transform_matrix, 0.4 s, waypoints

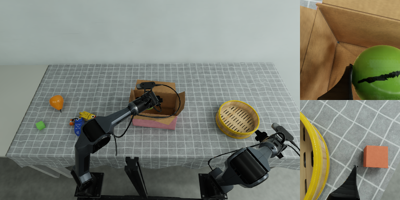R 174 -574 83, 27 -46 -85, -87 -49 -1, 59. L 382 22 136, 48 8 -88, 12 -99 -2, 75. Camera -154 -21 939, 57 3 -82, 2 -100 -2
right matrix: 0.412 -0.870 0.271 0.174 -0.739 -0.493 -0.458 -0.574 0.532 -0.012 -0.846 0.083; gripper: 0.059
left matrix: 0.872 0.116 0.476 0.382 0.091 -0.993 0.076 0.022 0.481 -0.023 -0.876 0.136; gripper: 0.075

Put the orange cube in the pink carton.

right matrix: 0.422 -0.864 0.274 0.181 -0.732 -0.503 -0.460 -0.592 0.535 -0.006 -0.845 0.055
left matrix: 0.881 0.119 0.457 0.389 0.094 -0.993 0.076 0.026 0.463 -0.024 -0.886 0.090; gripper: 0.063
